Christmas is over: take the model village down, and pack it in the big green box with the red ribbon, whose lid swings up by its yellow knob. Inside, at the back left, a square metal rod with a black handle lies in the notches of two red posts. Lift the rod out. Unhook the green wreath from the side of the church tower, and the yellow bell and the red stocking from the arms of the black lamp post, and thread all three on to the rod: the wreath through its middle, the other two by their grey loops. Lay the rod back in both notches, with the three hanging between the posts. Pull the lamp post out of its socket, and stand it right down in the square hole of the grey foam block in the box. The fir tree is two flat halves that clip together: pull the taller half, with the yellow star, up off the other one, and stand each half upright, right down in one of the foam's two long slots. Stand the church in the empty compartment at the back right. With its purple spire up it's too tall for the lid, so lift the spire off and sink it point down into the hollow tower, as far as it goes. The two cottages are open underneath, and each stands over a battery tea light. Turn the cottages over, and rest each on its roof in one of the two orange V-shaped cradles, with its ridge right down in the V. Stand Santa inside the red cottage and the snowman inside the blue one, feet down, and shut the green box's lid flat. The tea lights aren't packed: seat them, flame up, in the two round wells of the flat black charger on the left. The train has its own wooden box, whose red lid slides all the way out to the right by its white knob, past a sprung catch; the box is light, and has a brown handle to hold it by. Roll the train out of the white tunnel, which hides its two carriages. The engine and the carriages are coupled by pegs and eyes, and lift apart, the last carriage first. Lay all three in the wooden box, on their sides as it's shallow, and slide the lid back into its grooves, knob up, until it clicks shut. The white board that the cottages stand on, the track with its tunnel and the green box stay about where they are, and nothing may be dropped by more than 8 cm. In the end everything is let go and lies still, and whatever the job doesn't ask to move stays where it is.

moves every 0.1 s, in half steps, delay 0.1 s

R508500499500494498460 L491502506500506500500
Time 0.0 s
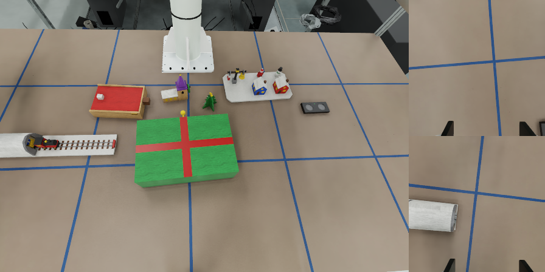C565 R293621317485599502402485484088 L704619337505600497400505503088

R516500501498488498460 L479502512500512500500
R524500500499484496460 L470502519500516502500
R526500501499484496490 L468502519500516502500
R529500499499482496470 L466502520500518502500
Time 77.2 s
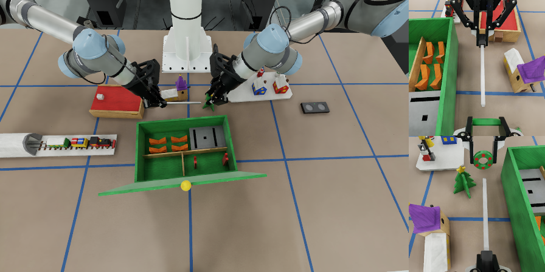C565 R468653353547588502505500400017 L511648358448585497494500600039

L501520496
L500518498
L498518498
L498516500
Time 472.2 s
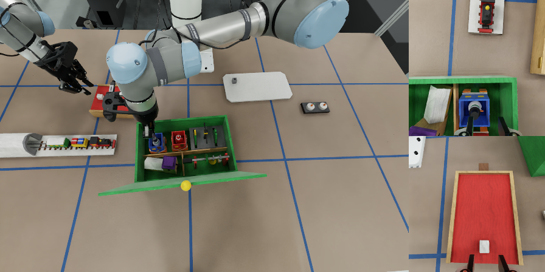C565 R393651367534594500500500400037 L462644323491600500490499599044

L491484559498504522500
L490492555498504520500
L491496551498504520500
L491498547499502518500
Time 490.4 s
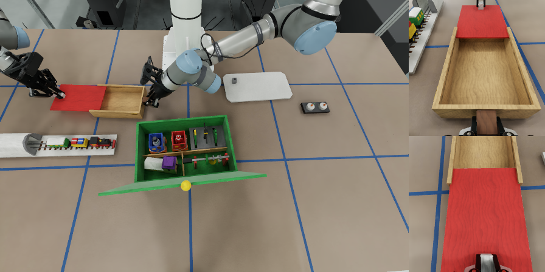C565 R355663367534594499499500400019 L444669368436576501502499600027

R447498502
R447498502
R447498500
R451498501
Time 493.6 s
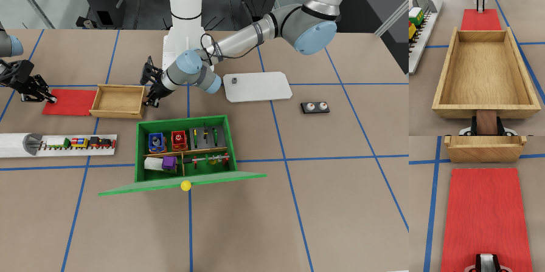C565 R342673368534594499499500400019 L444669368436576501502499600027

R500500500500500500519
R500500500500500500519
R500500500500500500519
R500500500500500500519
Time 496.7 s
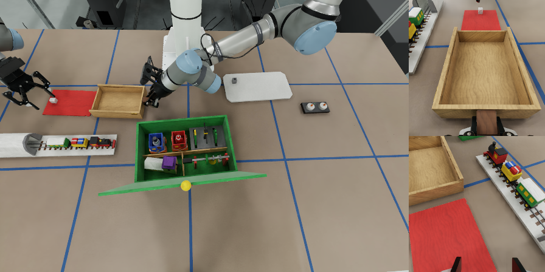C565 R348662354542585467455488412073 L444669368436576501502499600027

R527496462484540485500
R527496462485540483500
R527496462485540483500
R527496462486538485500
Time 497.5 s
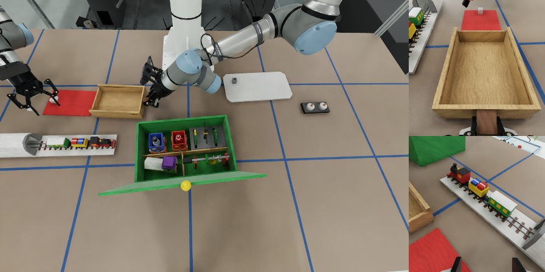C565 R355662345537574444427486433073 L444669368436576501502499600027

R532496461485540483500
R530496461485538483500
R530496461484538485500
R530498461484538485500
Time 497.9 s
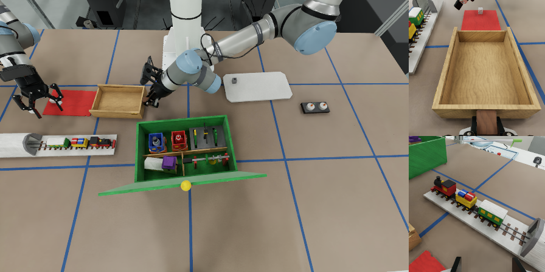C565 R358661340531568433416487447073 L444669368436576501502499600027

R529498463486538485500
R523498472490530488500
R521498473490528488500
R521498475490526490500
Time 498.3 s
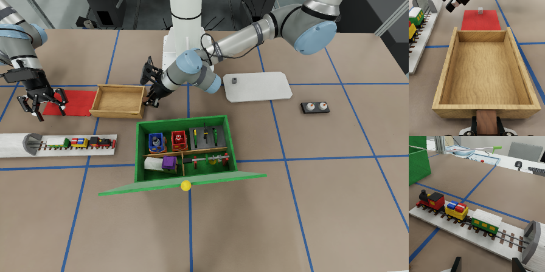C565 R361661336525562426409490461073 L444669368436576501502499600027

R521498475490526490500
R521498475490524490500
R518498479491522492500
R516498481493520493500
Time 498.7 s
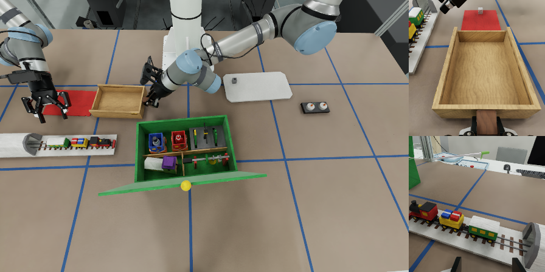C565 R363661333519558421405492471073 L444669368436576501502499600027

R515498483493518493500
R513498482493518493500
R513498484493516493500
R513498484495514493500
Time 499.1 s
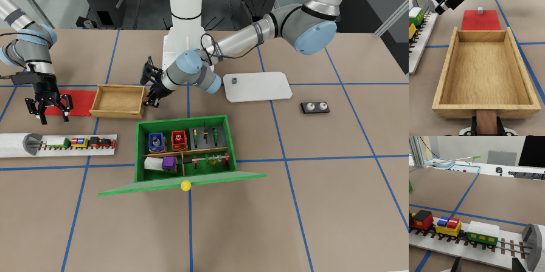C565 R365661331514556418402494479073 L444669368436576501502499600027

R513498486495514495500
R510498488495512495500
R510498490497512495500
R510498490497510495500
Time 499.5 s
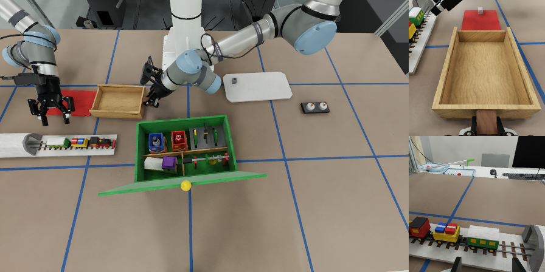C565 R366661329511554416401496484073 L444669368436576501502499600027

R508498491496510497500
R508498491496508497500
R507498493496508497500
R507498493496506497500
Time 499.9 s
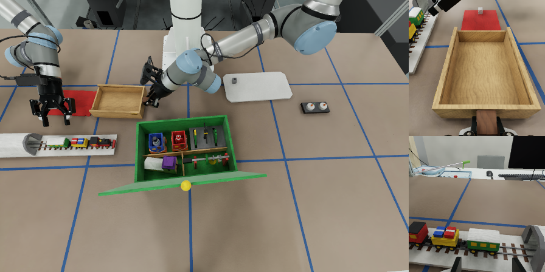C565 R366661328508552415401497488073 L444669368436576501502499600027

R507498493496506497500
R507498493498506498500
R507498493498506498500
R507498493498508498500
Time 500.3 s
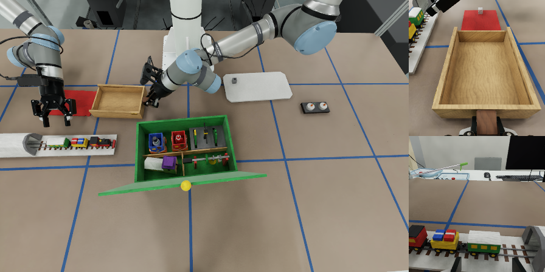C565 R367661327507551414400498491073 L444669368436576501502499600027

R505498493496508497500
R505498493496508497500
R505498493496506497500
R505500495
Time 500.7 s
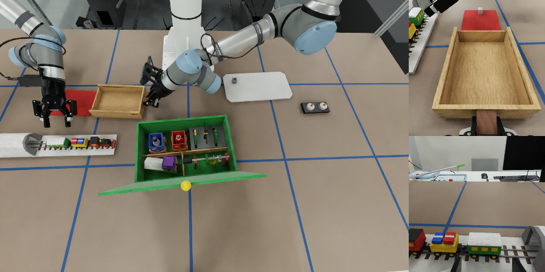C565 R368661327504550414400499494073 L444669368436576501502499600027

R505500497
hold
hold
hold
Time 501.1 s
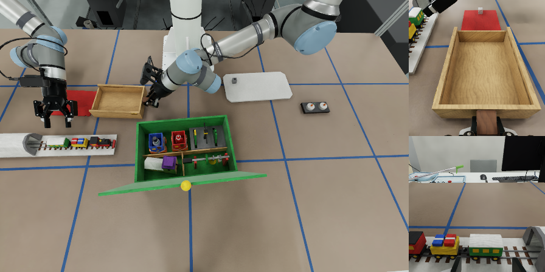C565 R368661326504550413400499495073 L444669368436576501502499600027

hold
R499504492
R499508484
R500512478
R499514473
R498512477
R498510477
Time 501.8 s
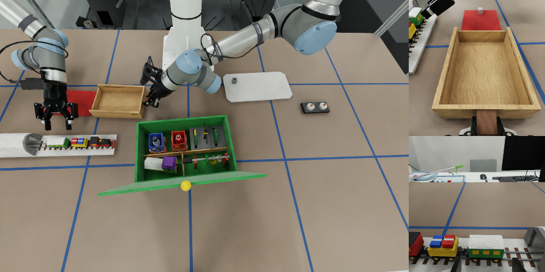C565 R368663324504550413400499495073 L444669368436576501502499600027

R500510478
R500510478
R500508480
R499508482
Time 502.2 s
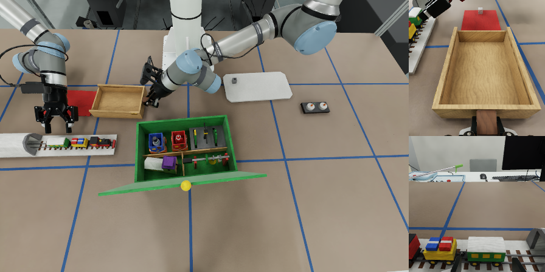C565 R368664321504550413400499495073 L444669368436576501502499600027

R499508482
R499506484
R501506486
R500504488
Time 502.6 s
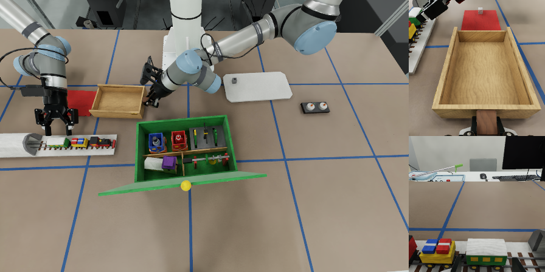C565 R368665319504550413400499495073 L444669368436576501502499600027

R500504488
R500504490
R500504490
R500502490
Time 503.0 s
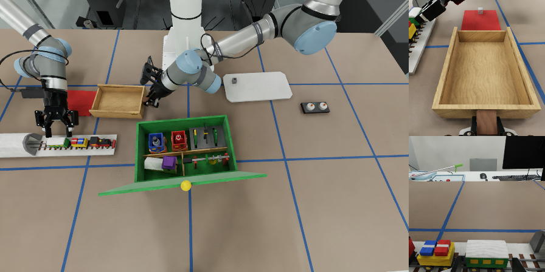C565 R368666318504550413400499495073 L444669368436576501502499600027

R500502490
R499502492
R499502492
R499502492
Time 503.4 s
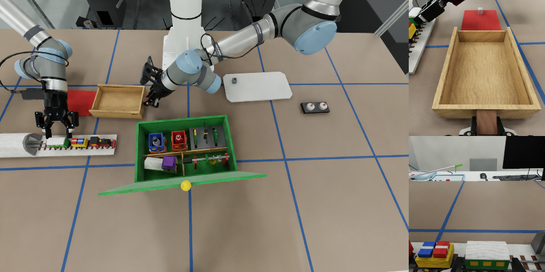C565 R368666317504550413400499495073 L444669368436576501502499600027

R499502492
R499502492
R499502492
R499502492
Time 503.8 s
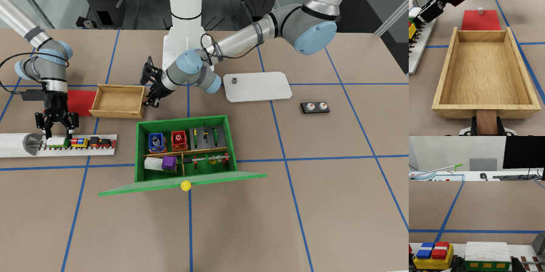C565 R368667316504550413400499495073 L444669368436576501502499600027

R499502492
R499500494
R499500496
R498498498500500498460
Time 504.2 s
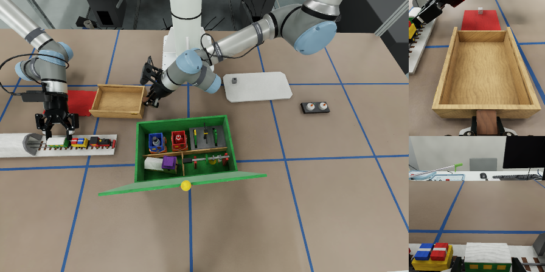C565 R368667316504550413400499495073 L444669368436576501502499600027

R498498498500500498460
R500498498500500498460
hold
R500500500500500500460
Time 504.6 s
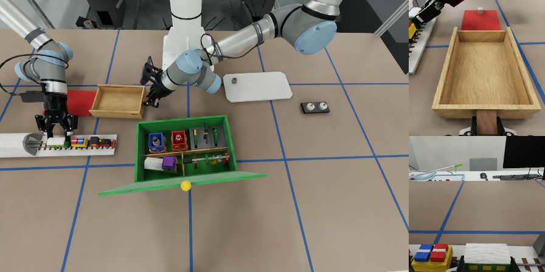C565 R368667315504550413400500495061 L444669368436576501502499600027

R500500500500500500460
R500500500500500500460
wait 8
R500484500
R500466500
R502448502502500500490
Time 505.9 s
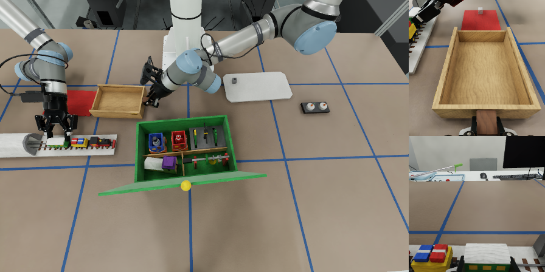C565 R369666315504550413400500495060 L444669368436576501502499600027

R501436506504500501490
R511416520516500501490
R520400536526502501490
R531404552540502501490
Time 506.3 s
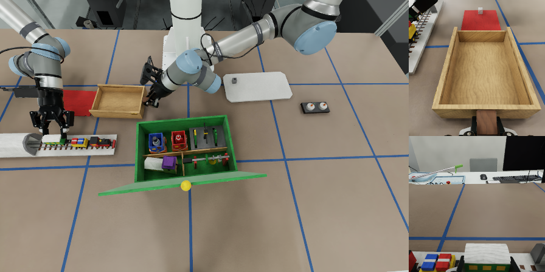C565 R369658316504553415400500495060 L444669368436576501502499600027

R538412568551502501490
R538436568551502501490
R535458563547502500490
R532476557540502501490
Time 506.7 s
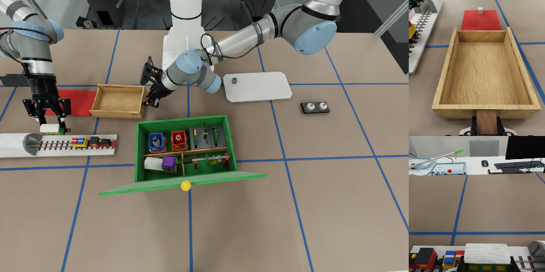C565 R374649324503569427400501496060 L444669368436576501502499600027

R527488550536502501490
R526494547535500500490
R526498545533500500490
R528498546533500500490
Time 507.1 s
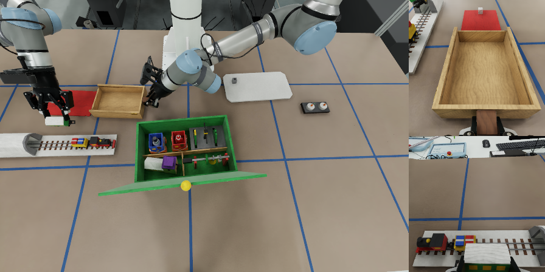C565 R377648330503579439400501497060 L444669368436576501502499600027

R529498544533500500490
R529498544532500502490
R529498544532502502490
R529498544532502502490
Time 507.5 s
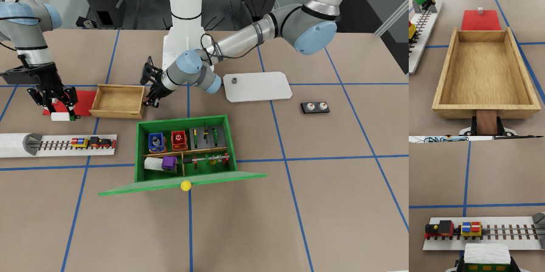C565 R380648335502587450400501497060 L444669368436576501502499600027

R529498544533502500490
R529498544533500500490
R529498544533500500490
R528498546533500500490
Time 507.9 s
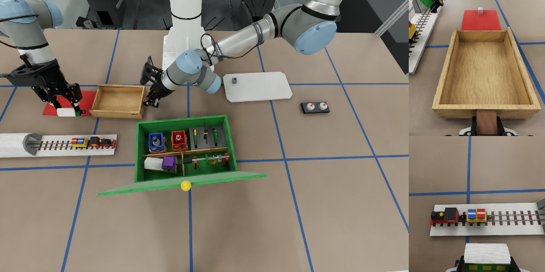C565 R384648340502593462400501498060 L444669368436576501502499600027

R529498544533500500490
R529498544533500500490
R529498544533502500490
R529498544533502500490
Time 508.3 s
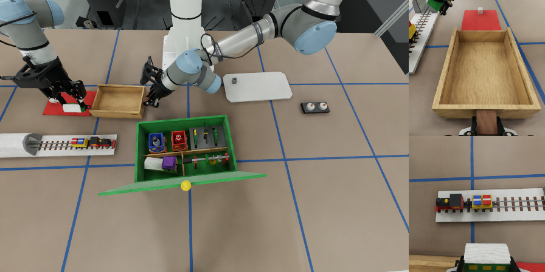C565 R387648346501597475400501498060 L444669368436576501502499600027

R527498544533502500490
R529496544533500500490
R529496544533500500490
R528496546533500500490
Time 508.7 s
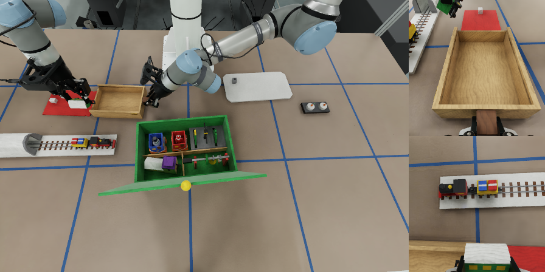C565 R390648351501599489400501499060 L444669368436576501502499600027

R529496544531500500490
R527498544533500500490
R527498544533502500490
R527500544532502502490
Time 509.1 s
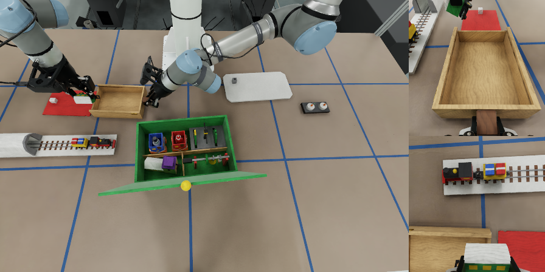C565 R393648356501600502400501499060 L444669368436576501502499600027

R527500544532502502490
R527500544532500502490
R527500544533500500490
R525500543533500500490
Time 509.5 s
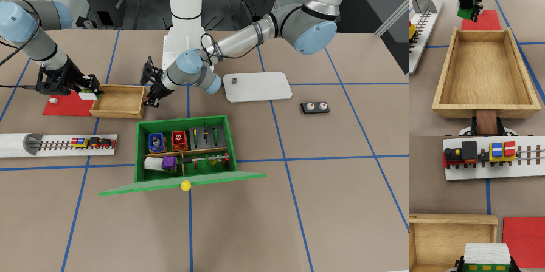C565 R397648362501599515400501500060 L444669368436576501502499600027

R525500541531502500490
R518500534524502500490
R517502530522502500490
R515506527520500502490
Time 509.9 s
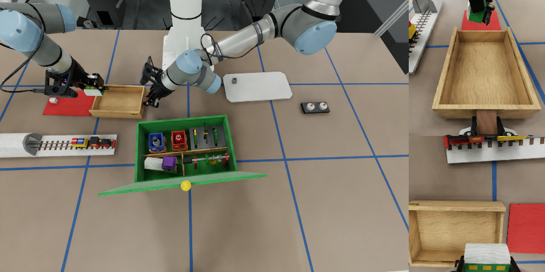C565 R399648366501596527400501500060 L444669368436576501502499600027

R515508527520500502490
R516508525518500501490
R514508525518500501490
R514508523516500499490
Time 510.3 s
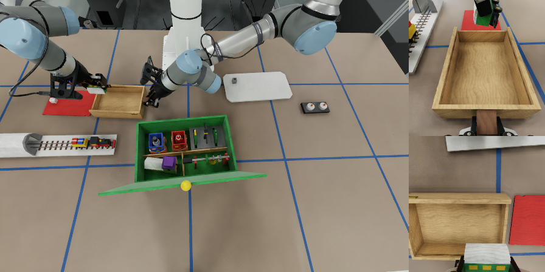C565 R401648369500594535400500501060 L444669368436576501502499600027

R512508523516500499490
R511508520514500501490
R509506516510500500490
R508506514508500499490
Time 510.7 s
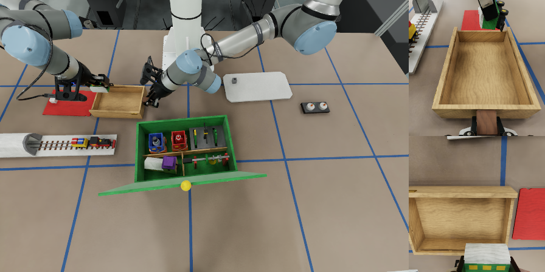C565 R402649371501592540400500501060 L444669368436576501502499600027

R508508514508500499490
R506508511508500499490
R506508511508500501490
R506508511508500501490
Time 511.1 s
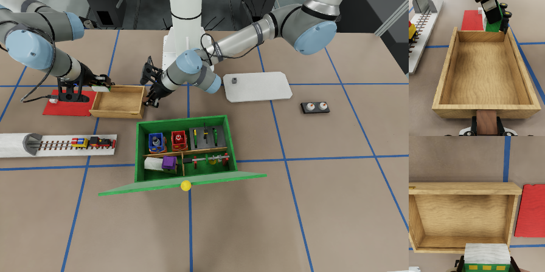C565 R403650373501590543400500501060 L444669368436576501502499600027

R506506511506500501490
R504506511506500501490
R504506509
R504506509506500499490
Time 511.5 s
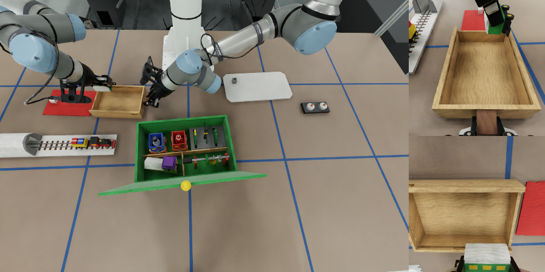C565 R404651374500589545400500501060 L444669368436576501502499600027

R504506509
R504506509
R504506509506500499490
R504506509
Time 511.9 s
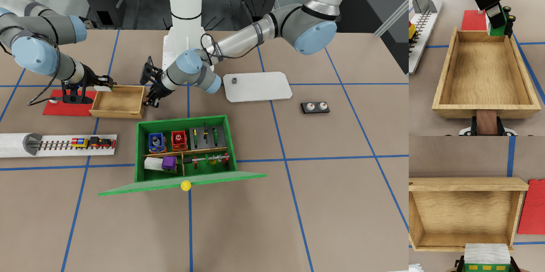C565 R404651374501588547400500501060 L444669368436576501502499600027

R504504509
R504504509506500501490
R504504509
R503504507
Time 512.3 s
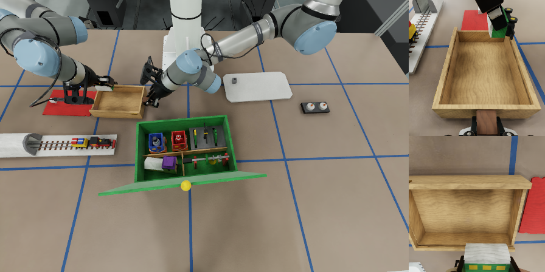C565 R405652375501587549400500501060 L444669368436576501502499600027

R501504506
R501502504
R501502504
hold
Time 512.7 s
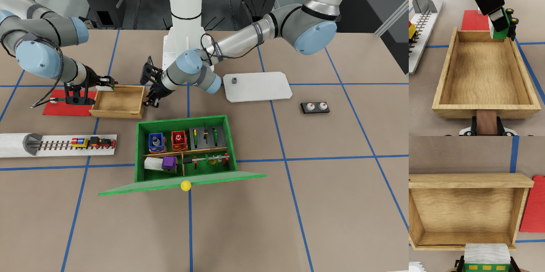C565 R405652376501587550400500501060 L444669368436576501502499600027

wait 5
R498512500
R498524500
R500534502
R498540502
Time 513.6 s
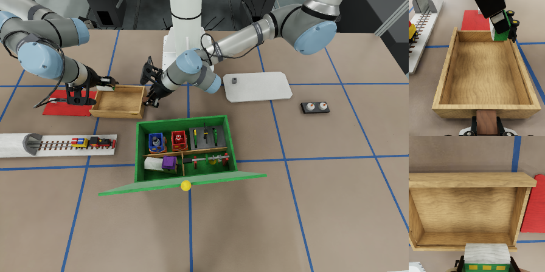C565 R405654376501587550400500501060 L444669368436576501502499600027

R498534502
R498534502
R498532500
R498532500
